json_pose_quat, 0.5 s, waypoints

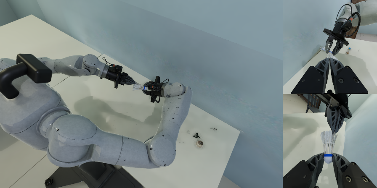R 466 -116 175, -3 86 -52, 77 34 53, 22. L 428 -58 216, 51 -74 -44, -84 -53 -7, 0. Camera 1 -465 883, 47 38 -80, 64 -77 1
{"right": {"position": [0.466, -0.116, 0.175], "rotation": [0.221, -0.367, -0.790, -0.439], "gripper": 0.022}, "left": {"position": [0.428, -0.058, 0.216], "rotation": [0.227, 0.735, -0.426, 0.476], "gripper": 0.000}}

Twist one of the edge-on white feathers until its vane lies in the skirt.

{"right": {"rotation": [0.221, -0.367, -0.790, -0.438], "gripper": 0.000}, "left": {"position": [0.429, -0.059, 0.217], "rotation": [0.160, 0.672, -0.520, 0.503]}}
